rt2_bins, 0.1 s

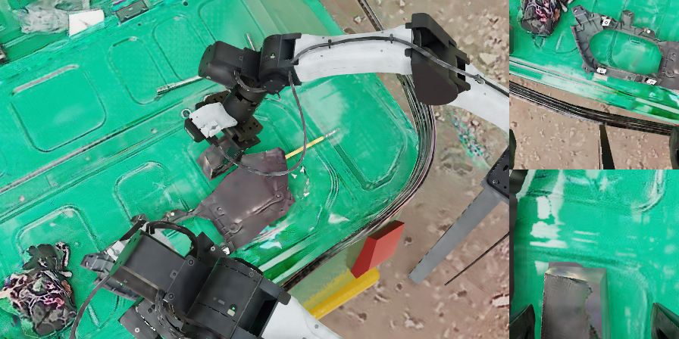R 467 72 46, 15 55 -82, 98 -15 8, 74. L 275 353 304, 44 0 -90, -2 -100 0, 98. Camera 68 428 1118, 26 -31 -91, -77 -64 0

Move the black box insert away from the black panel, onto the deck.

0 128 129 125 127 128 128 62 128 128 128 128 128 128 0
